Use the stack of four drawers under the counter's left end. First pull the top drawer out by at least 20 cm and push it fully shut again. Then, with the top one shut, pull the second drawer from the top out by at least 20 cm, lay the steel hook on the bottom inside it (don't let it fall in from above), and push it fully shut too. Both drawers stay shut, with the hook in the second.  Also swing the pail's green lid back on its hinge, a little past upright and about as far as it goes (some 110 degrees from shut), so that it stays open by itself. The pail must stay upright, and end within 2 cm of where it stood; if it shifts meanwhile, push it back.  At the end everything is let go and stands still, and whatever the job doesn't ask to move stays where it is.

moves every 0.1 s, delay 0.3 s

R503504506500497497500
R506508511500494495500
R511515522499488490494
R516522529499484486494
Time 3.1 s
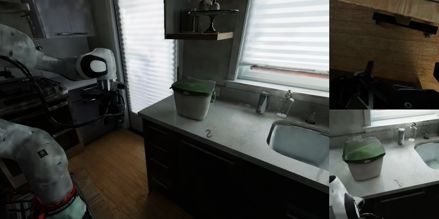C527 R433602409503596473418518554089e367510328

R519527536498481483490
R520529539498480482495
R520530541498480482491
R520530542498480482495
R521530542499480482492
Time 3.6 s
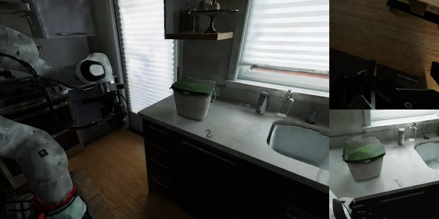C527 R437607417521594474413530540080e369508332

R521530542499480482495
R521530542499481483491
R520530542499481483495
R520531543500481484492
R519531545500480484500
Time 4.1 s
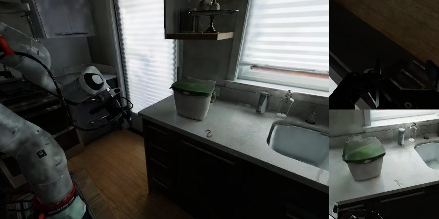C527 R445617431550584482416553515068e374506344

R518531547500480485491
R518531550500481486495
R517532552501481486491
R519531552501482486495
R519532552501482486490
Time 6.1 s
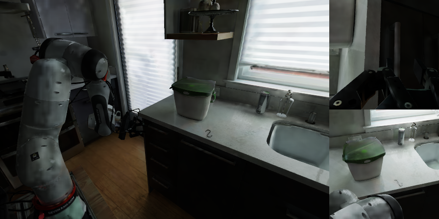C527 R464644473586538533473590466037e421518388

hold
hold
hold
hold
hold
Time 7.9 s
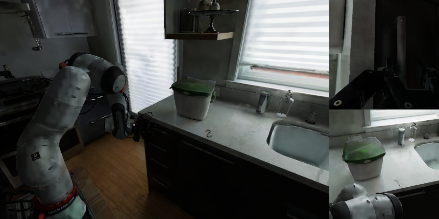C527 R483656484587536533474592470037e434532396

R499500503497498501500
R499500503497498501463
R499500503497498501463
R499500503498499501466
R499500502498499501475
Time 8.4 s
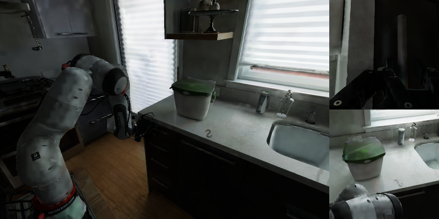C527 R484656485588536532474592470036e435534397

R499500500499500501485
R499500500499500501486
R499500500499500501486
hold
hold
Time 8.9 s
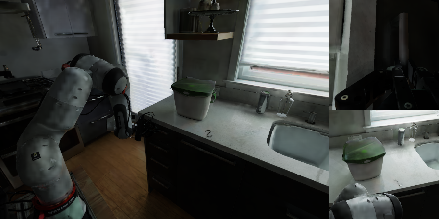C527 R484656485587536533474591468015e434533397

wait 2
R495500495
R491500490
R484500481
R476500471
R465500458
R456500447
R448500437
R444500431
R441500428
R441500428
R441499428
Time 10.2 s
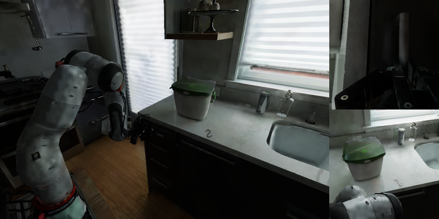C527 R477656476587536533474591467015e431529395

R442499429
R444499432
R446499435
R451499442
R456499448
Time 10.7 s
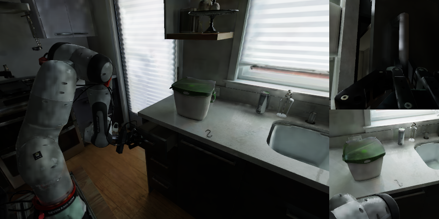C527 R461656456587537532474591467015e422522392

R467499462
R477499475
R489499490
R498499501
R499499502
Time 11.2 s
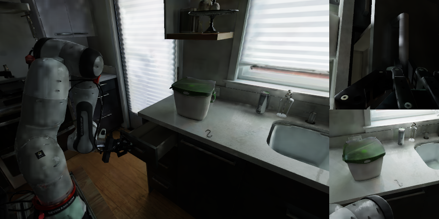C527 R448656441587537532474591466015e415518390

R499499503
R499499503
R499499503
R499499503
R499499502
R499499502
R499499502
R499499502
R499499502
R499499502
R499499502
R499499502
R503499508
R508499513
R516499523
R522499532
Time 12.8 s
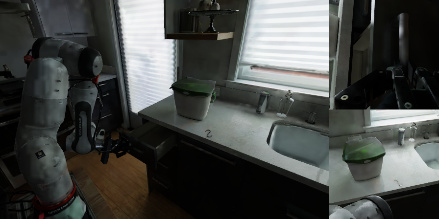C527 R447656440587537532473591467015e415518390

R531499543
R538499551
R544499558
R547499562498499498490
R547499562498499497490
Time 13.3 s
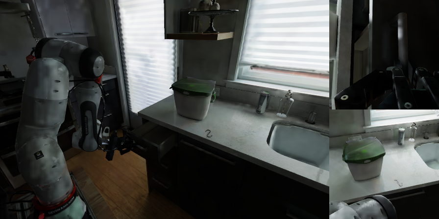C527 R453656447586539533471591469015e418518390

R547499562498499497490
R543499556498499497490
R539499551498500497490
R531499542497500497490
R526499535497500497490
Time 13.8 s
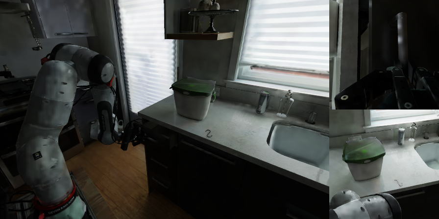C527 R469656466586539533471591469015e425523392

R519499526497500497490
R514499520498499497490
R511499516498499497490
R509499514498499497490
R509499514498499497490
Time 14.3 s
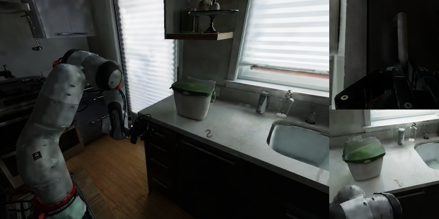C527 R479656479586539533470590469015e430529395

R510499514498499497490
R510499515498499497490
R510499515497499497490
R510499515497499497490
R510499515497499497490
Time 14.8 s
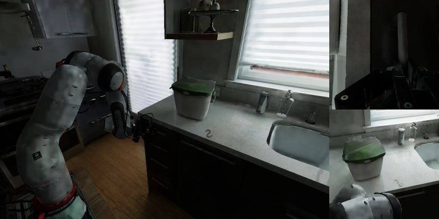C527 R482656482586539533470591470015e432530396

R510499515497499497490
R510499515497499497490
R510499515497499497490
R512499518497499497490
R514499520497499497490
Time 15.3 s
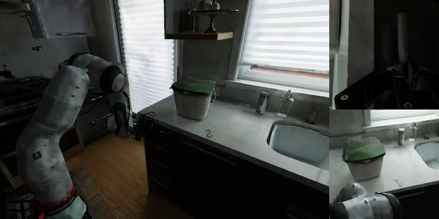C527 R484656485586539533470591470015e433532397

R517499523497499497490
R511499516497499497490
R505499509497499497490
R505499509497499497490
R505499509497499497490
R505499509497499497490
R505499509497499497490
R505499509497499497490
R505499509497499497490
R505499509497499497490
R505499509497499497490
R505499509497499497490
R505499509497499497490
R505499509497499497490
R505499509497499497490
R505499509497499497490
R502499505497499497490
R498499500497499497490
R499499500497499497523
R499499500497499497523
R499499500497499497522
R499502496497500497515
R500504492496501498506
R501504491496501498500
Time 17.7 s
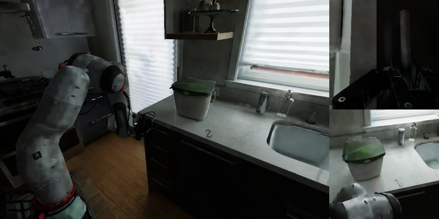C527 R484655487586538534471591470028e433532397

R502504490497501498500
R501504491497502498500
R500502493
R500501496
R499500498
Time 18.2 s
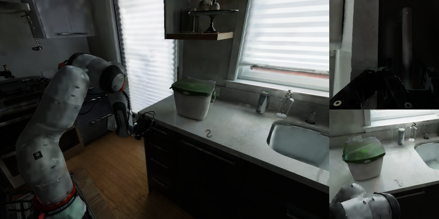C527 R484656487586538534473591468038e432532397

hold
R493497496
R485494493
R469488484
R455481477
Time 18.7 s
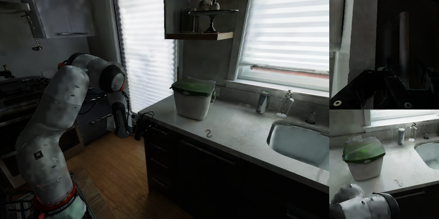C527 R483656485587537532473591467038e431532398

R453489476498498504500
R457499477496498507500
R475520486491498511500
R489539496487498516500
R499551506484497518495
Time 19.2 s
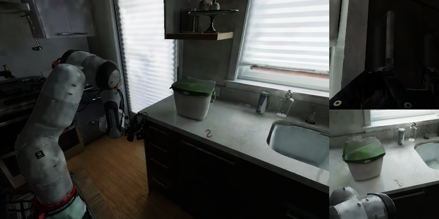C527 R471657480586540531472589463038e428529398

R505560512483497520495
R507558516485498518495
R506554517487498517500
R503539515492499512500
R501524514496499509500
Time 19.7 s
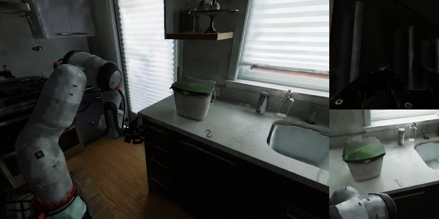C527 R467669477578558524460575448033e429531398

R500513511499499506500
R499506510501499505500
R500503509501499504500
R500503508501499504500
R501503506501500503500
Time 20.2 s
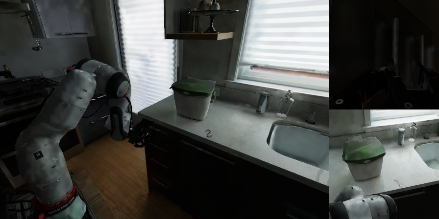C527 R468680479572567517453565440032e435539401

R501503503
R500503501
R499502501
hold
hold
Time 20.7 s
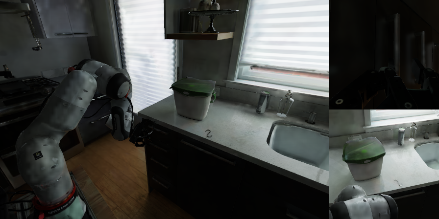C527 R468681481570569518452565441032e436539401

R499498500
R499498500
R499498500
hold
hold
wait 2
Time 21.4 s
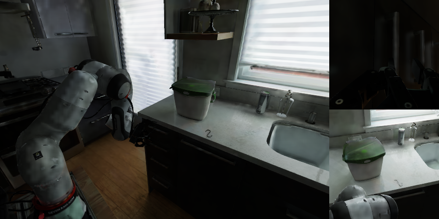C527 R468681481569570519451564441032e436540401

R511508501
R520518504
R532530508
R539541511
R535541513
R529538513
R521530512
R515522512501497500500
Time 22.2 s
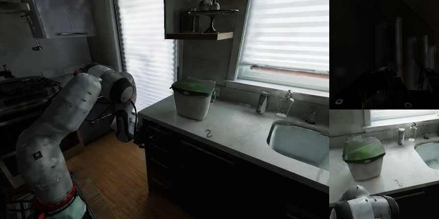C527 R476686481570569517451564441032e439545403

R509514510501497500500
R506508509501497500500
R504505507501497499500
R503504505501497499500
R502504504501497499500
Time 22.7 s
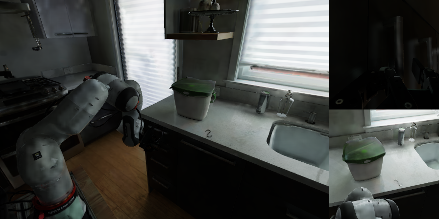C527 R482695483570570516450563441032e443553405

R502504504501497499500
R502504503501498500468
R501503503501499500468
R500501502501499500471
R499500502501500500480
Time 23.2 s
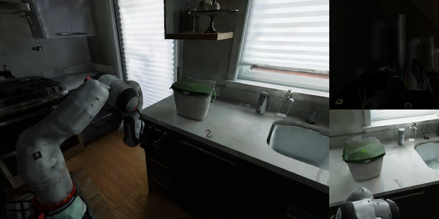C527 R483696484569570517451563440031e444554405

R498501500501500500486
R498501500501500500486
R497501500501500500486
R498501500
R498501500
R497501500
R497501500
R493501495
R489501489
R481501479
R472501469
R461501454
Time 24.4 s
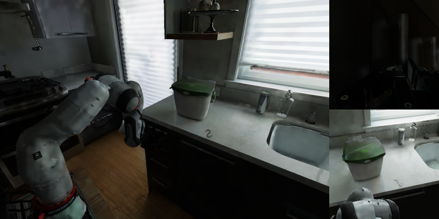C527 R484696485569570518452564440015e444554405

R451501442
R443501432
R438501426
R436501424
R435501423
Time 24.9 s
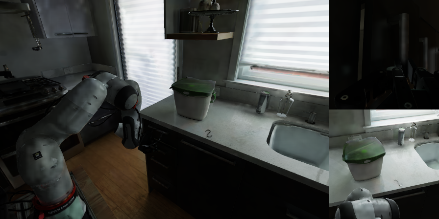C527 R478696478570569520453565441015e442551404

R435501424
R436501425
R438501427
R439501429
R444501436
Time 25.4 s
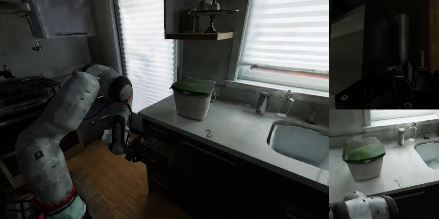C527 R462696458570568520453565441015e437543403

R449501442
R461501457
R472501471
R484501486
R493501497
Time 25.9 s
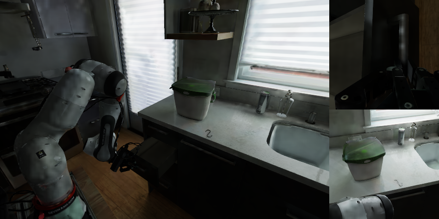C527 R447696439571568519453565441015e432538403

R494501498
R494501498
R494501498
R494501498
R494501498
R494501498
R494501498
R494501498
R494501498
R494501498
R494501498
R494501498
R494501498
R494501498500501502518
R493500498500501502518
R492499498500501502518
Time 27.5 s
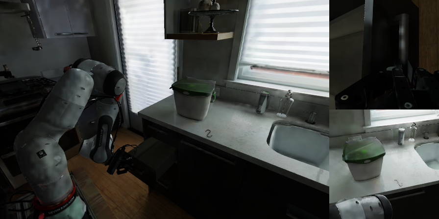C527 R444696436570568519453565440015e431538404

R493497497500501501510
R488488494
R483481491
R486461492492503502500
R493441494485504504500
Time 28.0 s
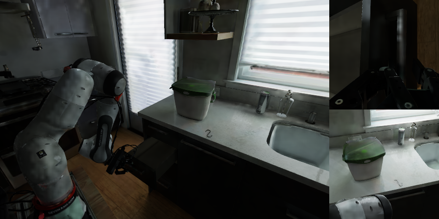C527 R442696437569570520452564440033e431537403

R509423499478505505500
R523411503475504506500
R535414504480506507500
R540423502486509507500
R541438498496516508500
